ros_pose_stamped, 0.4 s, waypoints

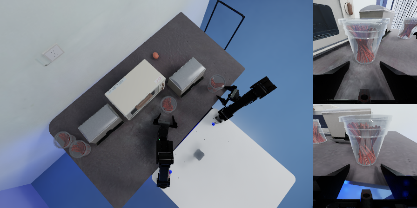R 121 -454 22, 94 13 -31, 14 -99 0, 87. L 286 -38 29, 52 -79 -31, -83 -55 0, 87. Camera 154 203 1314, 18 -19 -96, -72 -69 0
right_pose: {position: {x: 0.1215, y: -0.4535, z: 0.0218}, orientation: {x: -0.806, y: -0.056, z: -0.587, w: 0.040}}
right_gripper: {position: 0.0870}
left_pose: {position: {x: 0.2862, y: -0.0379, z: 0.0289}, orientation: {x: 0.713, y: -0.385, z: 0.517, w: 0.276}}
left_gripper: {position: 0.0867}

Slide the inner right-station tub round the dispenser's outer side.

right_pose: {position: {x: 0.1612, y: -0.4513, z: 0.0161}, orientation: {x: -0.807, y: -0.053, z: -0.588, w: 0.037}}
right_gripper: {position: 0.0877}
left_pose: {position: {x: 0.3127, y: -0.0782, z: 0.0190}, orientation: {x: 0.719, y: -0.385, z: 0.512, w: 0.270}}
left_gripper: {position: 0.0878}
